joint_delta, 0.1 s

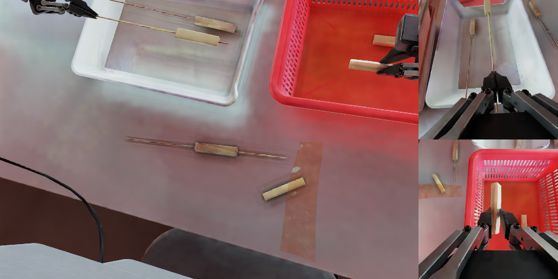R joints 30 27 -86 88 41 -3 -59, 446 -218 159, -2 53 -85, 100 5 1, 17. L joints 12 -36 26 -48 -24 -20 87, 487 359 105, -2 -66 -75, -100 3 -1, 2. Camera 184 -164 845, 13 27 -95, 24 -94 -24

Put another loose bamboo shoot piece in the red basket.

R464568510359518560474487 L475467526542554503478498
